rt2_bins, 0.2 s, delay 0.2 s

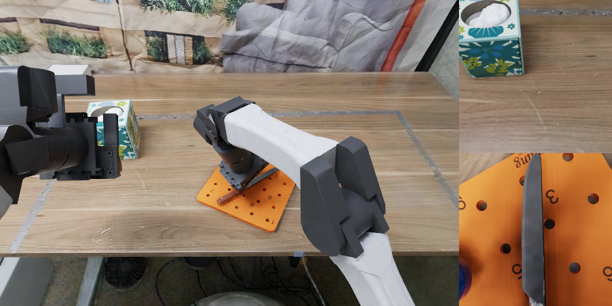R 421 -8 28, 25 -32 -91, -85 -53 -4, 10. L 336 248 217, 75 -1 -66, -2 -100 0, 72. Camera -14 25 611, 69 -2 -72, -4 -100 -1

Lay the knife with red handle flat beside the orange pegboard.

0 126 111 127 124 127 149 255 128 128 128 128 128 128 6
